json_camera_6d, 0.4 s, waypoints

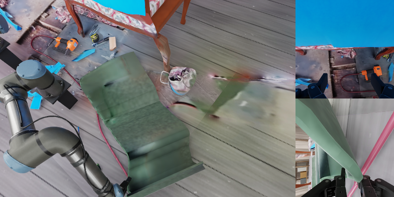R -113 491 1027, 46 -50 73, -11 79 60, 25. L -952 -847 978, 29 0 96, 82 52 -25, 88. Camera 1188, -3 -39 -92
{"right": {"position": [-0.113, 0.491, 1.027], "rotation": [0.879, 0.361, -0.310, -0.111, 0.789, 0.604], "gripper": 0.025}, "left": {"position": [-0.952, -0.847, 0.978], "rotation": [0.497, -0.854, -0.154, 0.817, 0.521, -0.249], "gripper": 0.088}}

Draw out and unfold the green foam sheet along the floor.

{"right": {"position": [-0.111, 0.490, 1.025], "rotation": [0.880, 0.360, -0.311, -0.109, 0.790, 0.604], "gripper": 0.036}, "left": {"position": [-0.952, -0.847, 0.978], "rotation": [0.497, -0.854, -0.154, 0.817, 0.521, -0.249], "gripper": 0.088}}
